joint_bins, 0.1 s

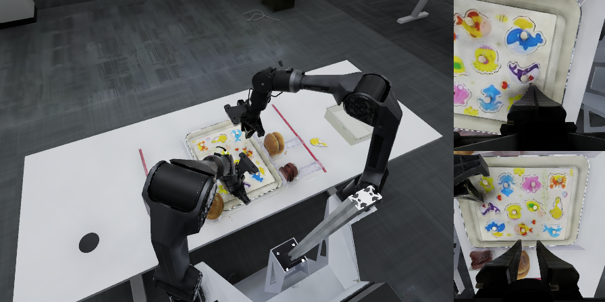R joints 29 113 -86 11 64 -65, 342 -66 126, 1 11 -99, 100 -3 1, 27. L joints -45 101 -45 -24 26 54, 198 39 25, 4 -26 -96, -99 -15 0, 0. Camera -97 217 748, 52 -24 -82, -43 -90 0

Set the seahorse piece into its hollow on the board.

121 119 140 129 125 152 72 128 128 128 128 128 128 0
